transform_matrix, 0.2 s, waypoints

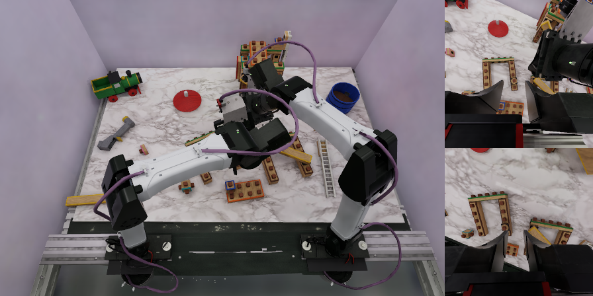R 372 -49 162, 42 31 -85, 35 -92 -16, 37. L 288 9 226, 85 20 -48, 31 -94 16, 50. Camera -107 49 848, 48 -1 -88, -1 -100 0
right matrix: 0.833 0.355 0.424 0.372 0.233 -0.921 0.312 -0.049 0.502 -0.161 -0.850 0.162; gripper: 0.037
left matrix: 0.420 0.306 0.854 0.288 0.284 -0.938 0.197 0.009 0.862 0.159 -0.481 0.226; gripper: 0.050

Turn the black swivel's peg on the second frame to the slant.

right matrix: 0.855 0.348 0.384 0.361 0.262 -0.930 0.259 -0.045 0.447 -0.120 -0.886 0.155
left matrix: 0.367 0.286 0.885 0.283 0.286 -0.940 0.185 0.025 0.885 0.185 -0.427 0.269
